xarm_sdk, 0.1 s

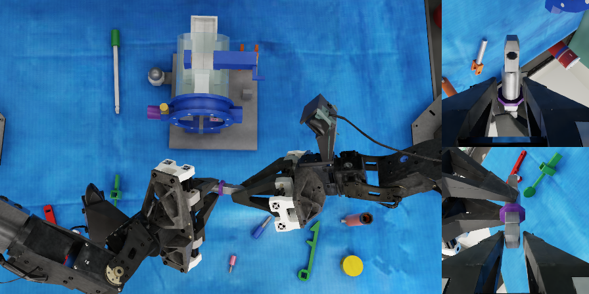R -100 -47 183, -5 91 -40, 58 -30 -76, 11. L -96 -1 177, 55 -53 -64, 78 7 62, 15. Camera -168 -2 809, 21 -2 -98, 1 -100 2
right.set_servo_cartesian([-100.5, -46.6, 182.6, -118.0, -31.1, 18.6])
right.set_gripper_position(168)
left.set_servo_cartesian([-96.0, -0.8, 176.9, 135.9, 27.0, 71.3])
left.set_gripper_position(229)

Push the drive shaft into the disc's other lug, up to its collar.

right.set_servo_cartesian([-100.8, -45.9, 184.1, -117.8, -31.4, 18.5])
right.set_gripper_position(0)
left.set_servo_cartesian([-96.2, -0.9, 175.6, 135.9, 27.0, 71.3])
left.set_gripper_position(433)
